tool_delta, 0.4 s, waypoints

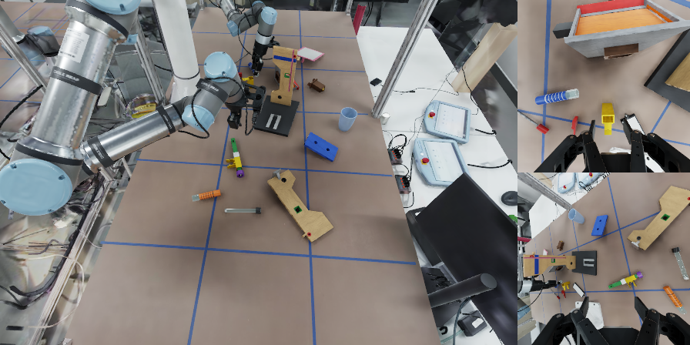R -58 663 729, 13 89 44, -25 45 -85, 88. L -23 903 1343, -25 97 -5, 21 0 -98, 58. Camera 1008, 0 82 58, 100 0 0

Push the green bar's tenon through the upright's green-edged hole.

R500501500500500500500 L498500574500499500500
